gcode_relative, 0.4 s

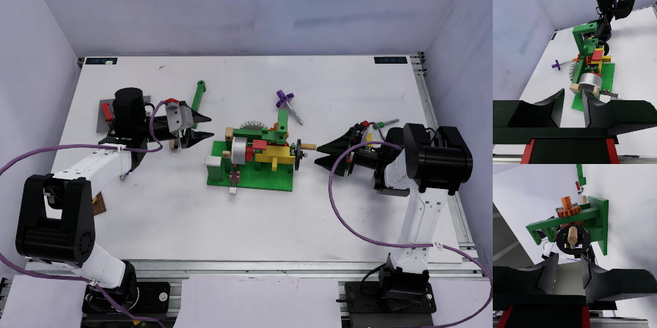R 350 -171 90, 35 93 -7, -25 2 -97, 43. L 371 114 193, 27 -95 -17, -92 -20 -32, 35. Camera -155 3 955, 48 2 -88, 0 -100 -2

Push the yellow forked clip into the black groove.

T1 G91 G1 X0.3 Y0.6 Z-0.3 A0.0 B0.0 C0.0 S43.7
T2 G91 G1 X0.0 Y0.0 Z0.0 A0.0 B0.0 C0.0 S34.9
